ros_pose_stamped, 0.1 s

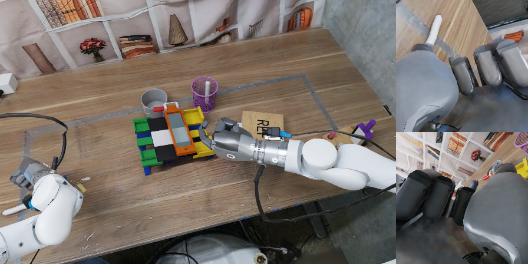R 501 -87 202, 99 3 -14, 1 -99 -10, 34, tips -36 -147 228, -31 -188 228, -10 -145 131, 11 -149 125, 27 -153 115. L 499 452 58, -7 72 -69, 99 10 1, 36, tips -30 142 236, -29 187 236, -4 146 139, 19 148 135, 33 153 123. Camera 48 86 875, 53 -15 -83, -27 -96 0
right_pose: {position: {x: 0.5009, y: -0.0866, z: 0.2016}, orientation: {x: -0.755, y: 0.029, z: -0.654, w: 0.043}}
right_gripper: {position: 0.0344}
right_thumb: {thumb_x: -0.0361, thumb_y: -0.1471, thumb_z: 0.2282}
right_index: {index_x: -0.0313, index_y: -0.1878, index_z: 0.2284}
right_middle: {middle_x: -0.0097, middle_y: -0.1447, middle_z: 0.1312}
right_ring: {ring_x: 0.0107, ring_y: -0.1489, ring_z: 0.1252}
right_little: {little_x: 0.0273, little_y: -0.1526, little_z: 0.1147}
left_pose: {position: {x: 0.4990, y: 0.4518, z: 0.0576}, orientation: {x: -0.614, y: -0.684, z: -0.268, w: 0.290}}
left_gripper: {position: 0.0363}
left_thumb: {thumb_x: -0.0301, thumb_y: 0.1421, thumb_z: 0.2359}
left_index: {index_x: -0.0293, index_y: 0.1865, index_z: 0.2356}
left_middle: {middle_x: -0.0038, middle_y: 0.1459, middle_z: 0.1393}
left_ring: {ring_x: 0.0186, ring_y: 0.1479, ring_z: 0.1351}
left_little: {little_x: 0.0327, little_y: 0.1527, little_z: 0.1228}

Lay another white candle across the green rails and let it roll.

right_pose: {position: {x: 0.5009, y: -0.0865, z: 0.2017}, orientation: {x: -0.755, y: 0.029, z: -0.654, w: 0.042}}
right_gripper: {position: 0.0362}
right_thumb: {thumb_x: -0.0360, thumb_y: -0.1473, thumb_z: 0.2282}
right_index: {index_x: -0.0312, index_y: -0.1875, index_z: 0.2283}
right_little: {little_x: 0.0272, little_y: -0.1528, little_z: 0.1146}
left_pose: {position: {x: 0.4948, y: 0.4592, z: 0.0533}, orientation: {x: -0.612, y: -0.680, z: -0.272, w: 0.299}}
left_gripper: {position: 0.0383}
left_thumb: {thumb_x: -0.0297, thumb_y: 0.1430, thumb_z: 0.2357}
left_index: {index_x: -0.0292, index_y: 0.1864, index_z: 0.2356}
left_ring: {ring_x: 0.0186, ring_y: 0.1478, ring_z: 0.1352}
